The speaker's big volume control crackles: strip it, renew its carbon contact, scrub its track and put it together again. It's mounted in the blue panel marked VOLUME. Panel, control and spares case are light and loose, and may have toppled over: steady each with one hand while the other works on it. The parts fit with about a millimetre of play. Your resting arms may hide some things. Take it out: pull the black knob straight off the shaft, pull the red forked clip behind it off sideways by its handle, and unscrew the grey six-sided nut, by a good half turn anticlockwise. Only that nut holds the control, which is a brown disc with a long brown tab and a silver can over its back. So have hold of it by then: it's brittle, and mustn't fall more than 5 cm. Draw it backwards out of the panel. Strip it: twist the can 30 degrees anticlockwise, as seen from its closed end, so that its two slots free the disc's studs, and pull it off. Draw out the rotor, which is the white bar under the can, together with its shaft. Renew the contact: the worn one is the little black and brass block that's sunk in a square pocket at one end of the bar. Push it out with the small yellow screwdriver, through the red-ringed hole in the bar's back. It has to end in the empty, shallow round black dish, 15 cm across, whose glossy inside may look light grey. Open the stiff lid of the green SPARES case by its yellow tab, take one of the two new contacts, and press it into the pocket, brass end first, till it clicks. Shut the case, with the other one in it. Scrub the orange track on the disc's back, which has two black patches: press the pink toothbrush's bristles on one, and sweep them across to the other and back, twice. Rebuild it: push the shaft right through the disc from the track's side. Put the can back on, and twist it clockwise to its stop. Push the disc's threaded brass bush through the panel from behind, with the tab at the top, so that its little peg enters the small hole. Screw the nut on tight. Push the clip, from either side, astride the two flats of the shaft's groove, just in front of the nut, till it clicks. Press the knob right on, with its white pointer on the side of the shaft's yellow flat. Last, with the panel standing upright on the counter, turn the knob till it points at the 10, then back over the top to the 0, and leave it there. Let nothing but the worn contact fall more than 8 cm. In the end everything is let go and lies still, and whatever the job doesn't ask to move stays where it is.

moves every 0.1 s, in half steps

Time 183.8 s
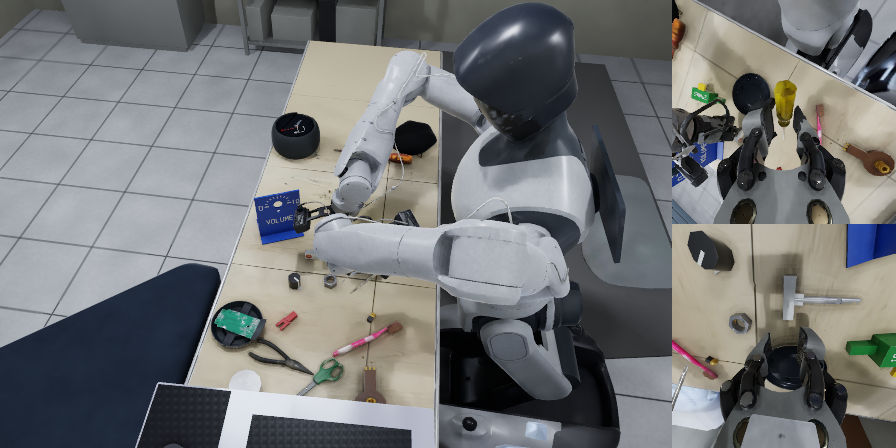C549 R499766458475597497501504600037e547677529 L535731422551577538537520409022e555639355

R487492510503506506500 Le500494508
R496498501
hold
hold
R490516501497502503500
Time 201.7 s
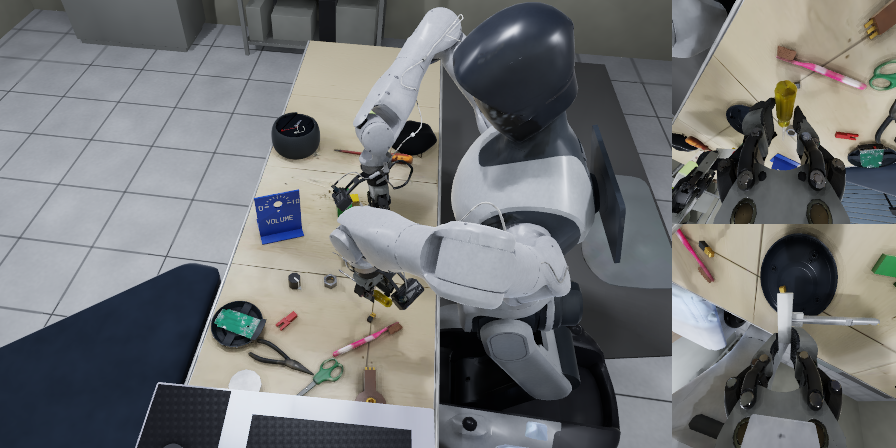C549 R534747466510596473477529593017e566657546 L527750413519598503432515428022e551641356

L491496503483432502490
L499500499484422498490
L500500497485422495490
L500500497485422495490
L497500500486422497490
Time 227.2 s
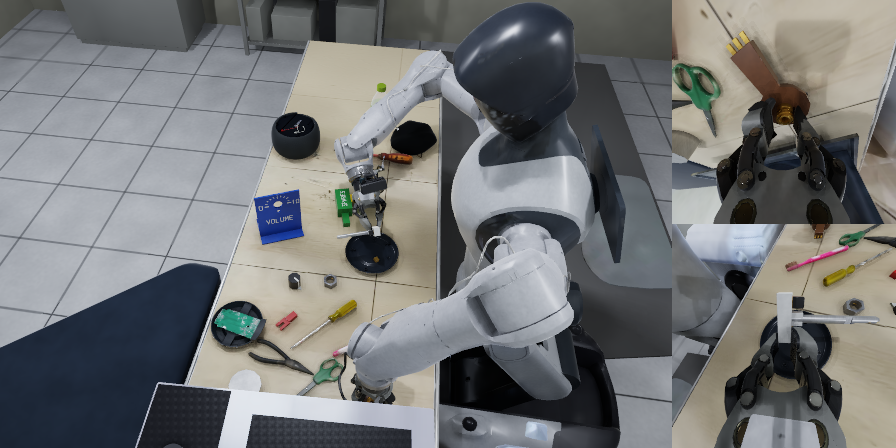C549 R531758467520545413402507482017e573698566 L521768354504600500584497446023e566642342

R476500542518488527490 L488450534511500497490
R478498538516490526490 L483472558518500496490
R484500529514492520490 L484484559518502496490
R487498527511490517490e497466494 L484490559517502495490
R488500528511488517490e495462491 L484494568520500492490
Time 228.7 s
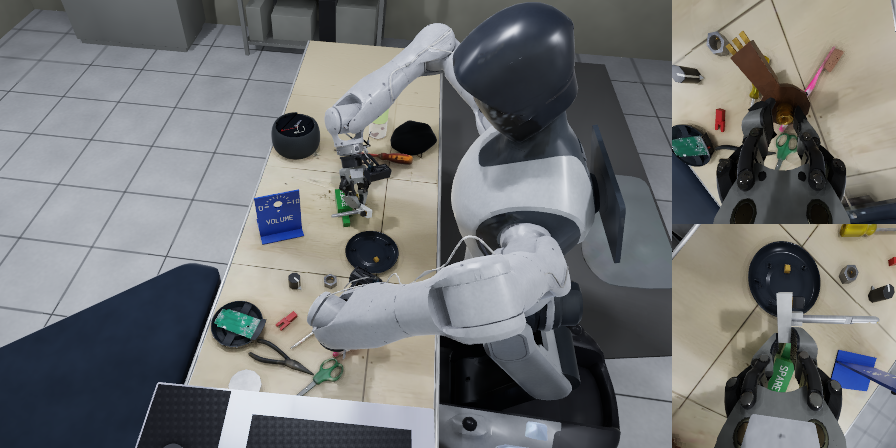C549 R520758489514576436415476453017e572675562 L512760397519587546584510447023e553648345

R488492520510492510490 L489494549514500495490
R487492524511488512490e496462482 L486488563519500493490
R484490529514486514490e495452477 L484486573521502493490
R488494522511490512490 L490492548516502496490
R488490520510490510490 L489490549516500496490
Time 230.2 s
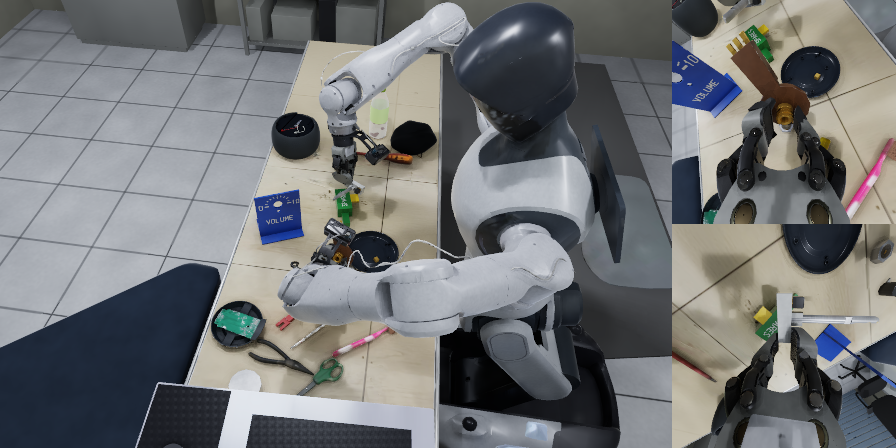C549 R511749507508593464444474421017e572654550 L503749441530554579586520453023e536663355

R485484519510488507490e501474475 L490482548514500495490
R488486522511488506490 L490482548516500496490
R487482527514484509490 L487474559520500495490
R482478531515484510490 L487470570521502493490e477536522
R488484520510490507490 L490482548514502495490e484530512
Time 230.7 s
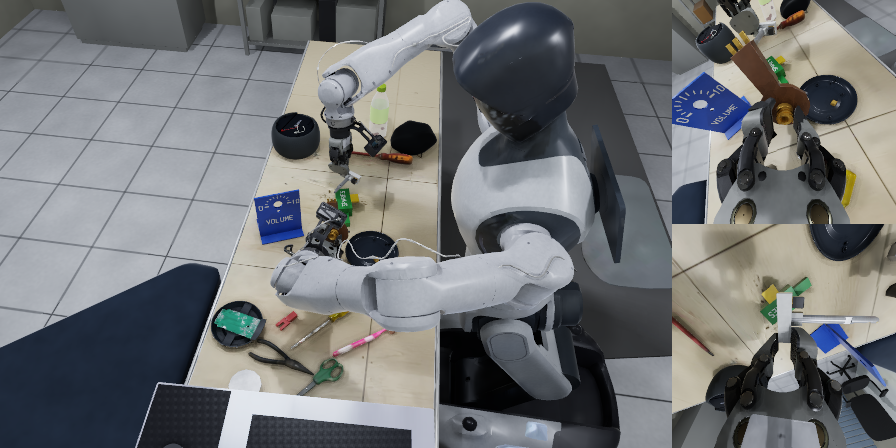C549 R507745513505597475455480413017e573649545 L500744454533540585587523456023e531669361

R488484520510490504490 L492480549516500496490
R487480524514484506490 L489472561520500495490
R482478525514484509490 L488470566521500493490
R487484518510488507490 L490480548514500495490
R490490504506494503490 L493484539513500496490
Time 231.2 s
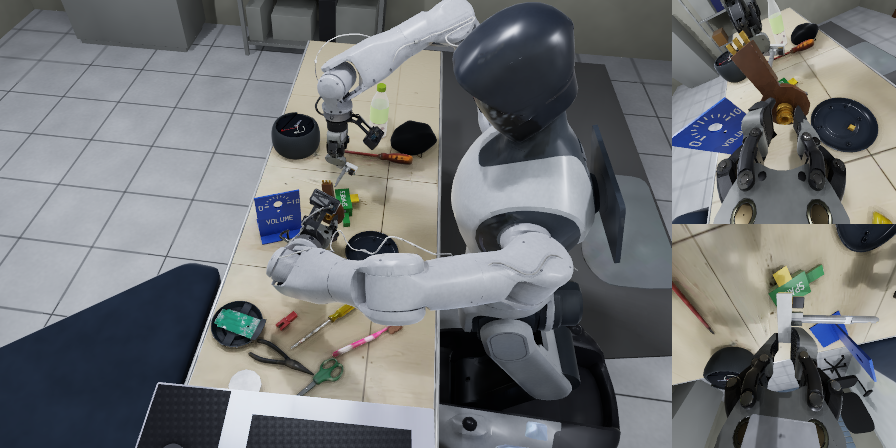C549 R504741518503599484466486407017e573646542 L498739467534527590588525459023e527675367

R490492493504496502490 L492482538513500496490
R490492490 L493484537511500497490
R493494493503496500490 L495486530510500499490e494524511
R494496494 L495488524509500497490e494522508
R494498494503498503490 L495490518506500497490
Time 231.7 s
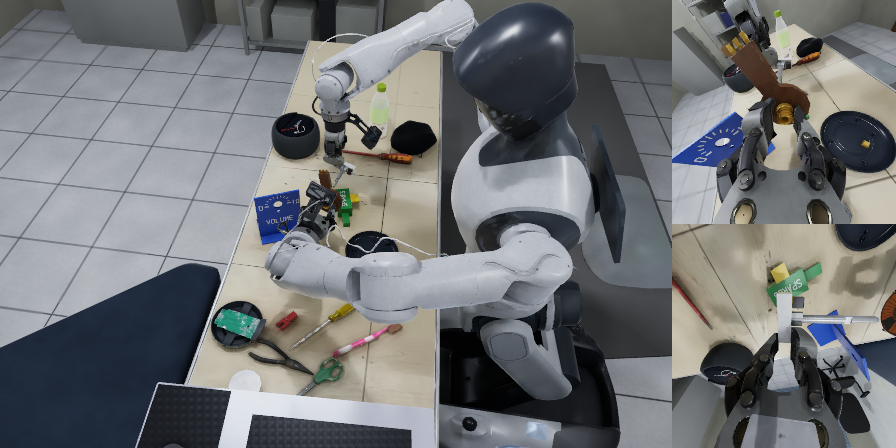C549 R503739516503599486468488406017e572646540 L496736474535519592589526461023e526679371

R494498494 L495490515507500499490
R497498494 L498490516507502499490
R496498496501498499490 L497492514
R496496496 L497492514504500499490
R494498494501498501490 L497490514
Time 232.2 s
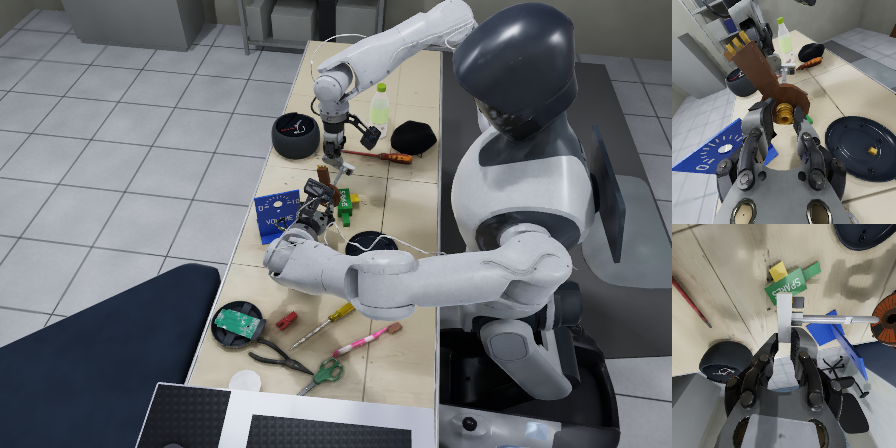C549 R502738515503599487469489406017e571646539 L495735477535516592589526462023e525681373

R497498497 L498492510
L500494506
L500496503
L500496503
L500496503
L500496503
L500496503
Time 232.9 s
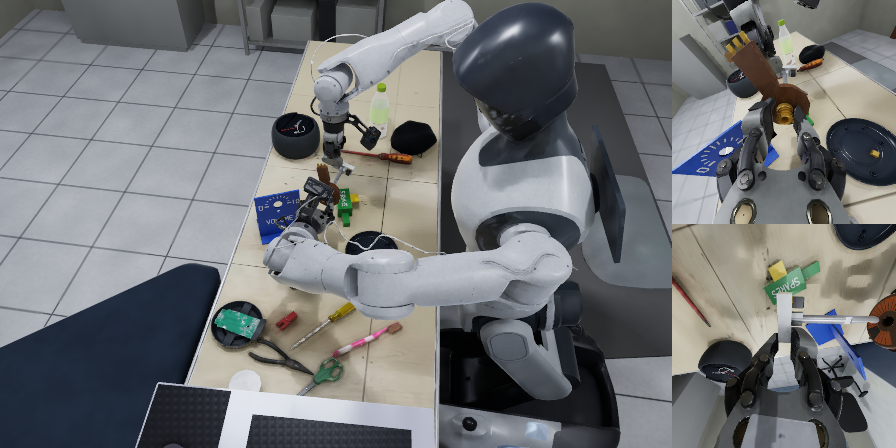C549 R502738515502599487469489405017e571645538 L495734478535515592589526462023e525681373

hold
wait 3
R497500494
R496500490499502499490
R496500487
R496500490
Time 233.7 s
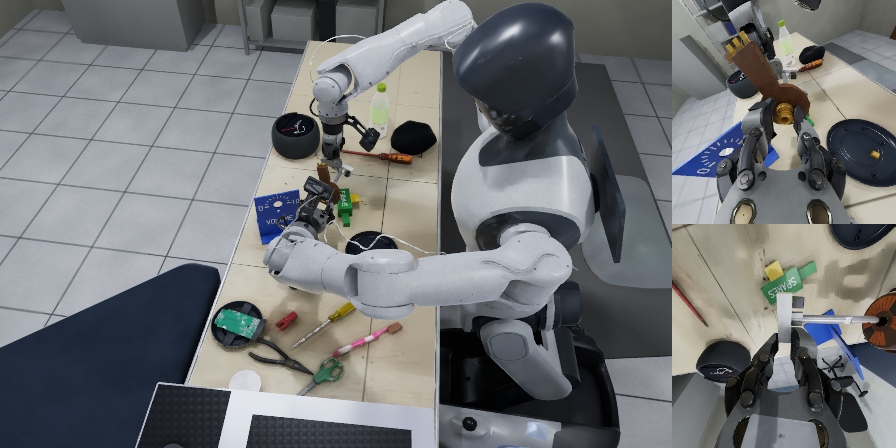C549 R501738513502599487469489406017e571646538 L495734478535515592589526462023e525681374

R497500494
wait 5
R501498499
R500496497
R499496496
R497498494
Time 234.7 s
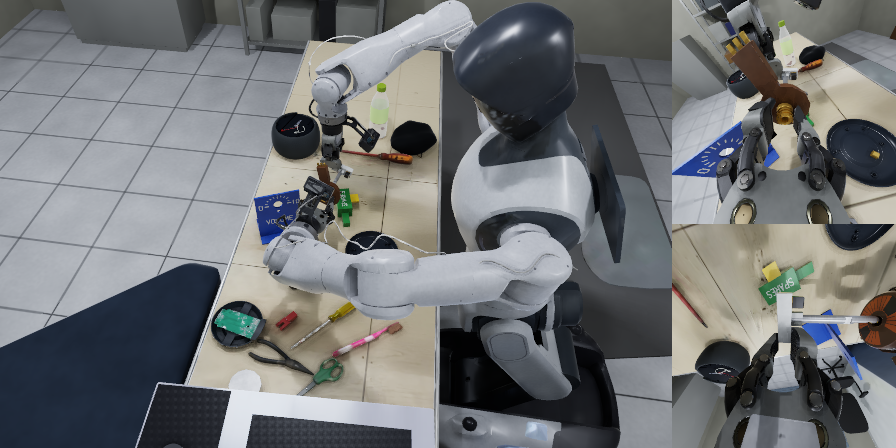C549 R501738512503599487469488406017e570646537 L495734478535515592589526462023e525681374

R496498493
R496498493
R497498491
R496498490
R497498489
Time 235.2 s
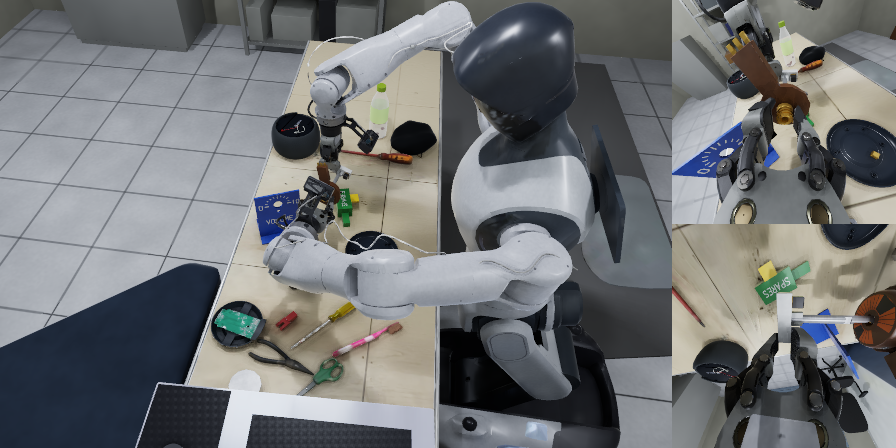C549 R500737510503599487468489406017e569646536 L495734478535514592589526462023e525681374

R497498489
R499500493
R499500496
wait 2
R497498491500502503490
R495496483501502504490
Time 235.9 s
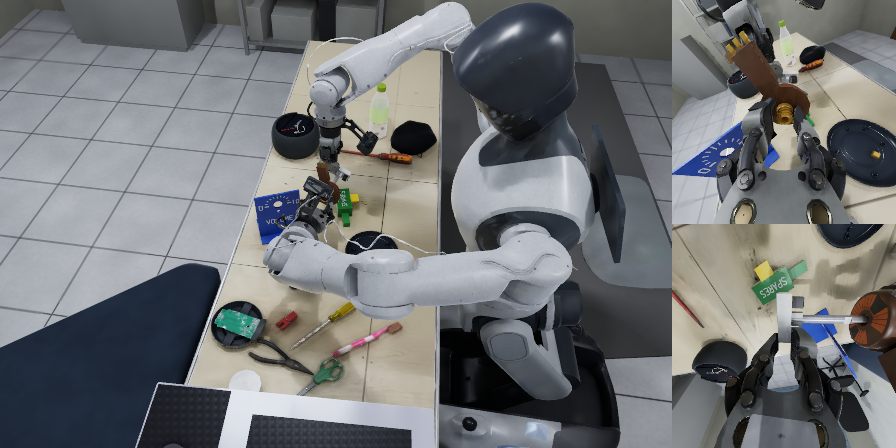C549 R499737508502599487467489406017e569646535 L495734478535515593589526462023e525681374

R493494479
R493494479501500504490
R492496477
R494496476
R492496477
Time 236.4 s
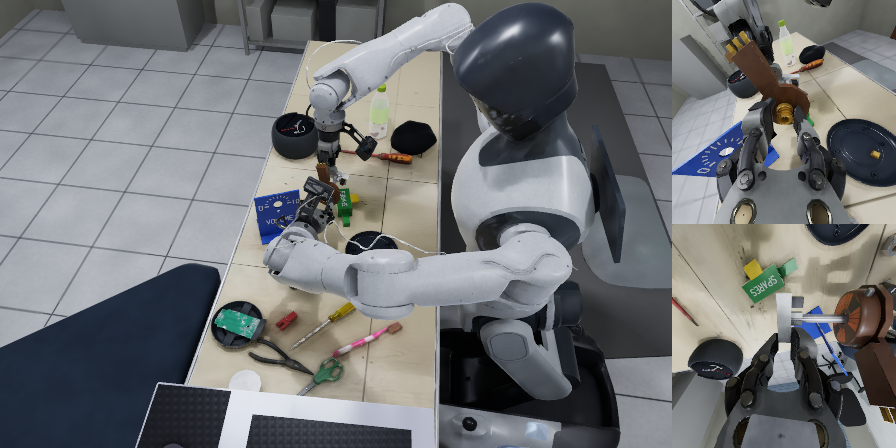C549 R497736503499599488467489406017e568645532 L495734478535515593589526462023e525681374

R492496480
R495498483
R499500490
R499500490
R497498489e498494480
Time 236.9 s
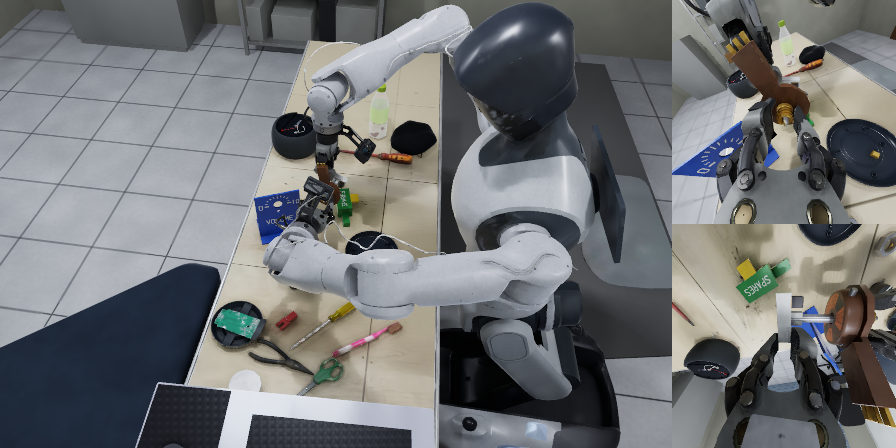C549 R496736500499599488467488406017e567645530 L495734478535515592589526462023e525681374

R496498487e496494479
R496498490
R497498494
hold
hold
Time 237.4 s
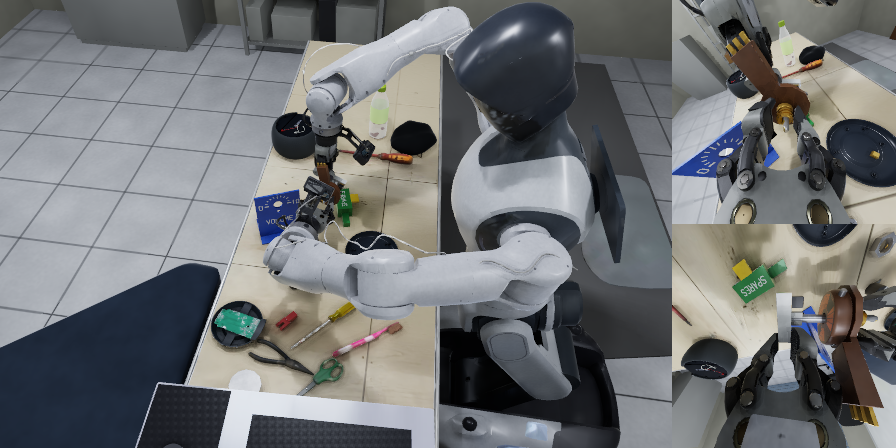C549 R496735498499599488467489406017e566644528 L496734478535515592589526462023e525681374

hold
hold
R499500499500500500514
R499500499500500500510
R500500500500500500507
hold
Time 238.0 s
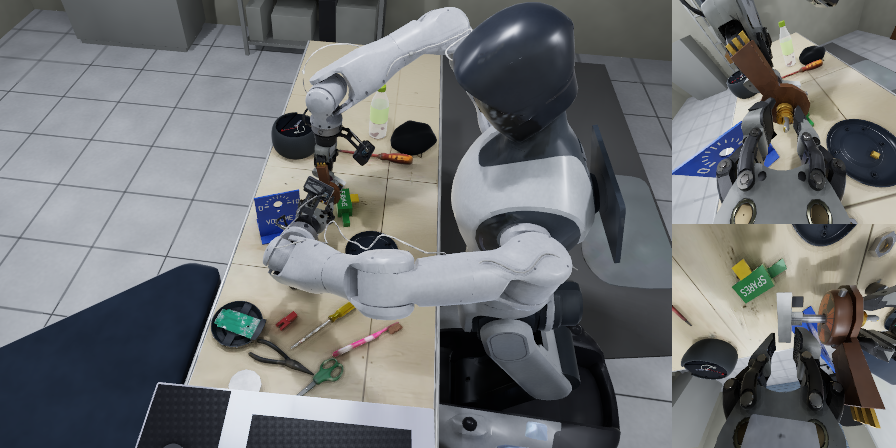C549 R496735498499599488467489406025e566644528 L495734478535515593589526462023e525681374

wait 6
R500472503
R500446506
R491430508501500504515
R491432511501502504515
R476426515500504517510
